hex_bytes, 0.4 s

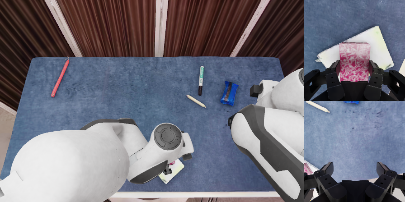R 310 682 198, 0 100 0, 98 0 -19, 85. L 44 844 136, 1 100 0, 25 0 -97, 54. Camera 884, 1 91 40, 100 -1 0

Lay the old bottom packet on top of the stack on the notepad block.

8008008008008008000048097F580280180A7FB016
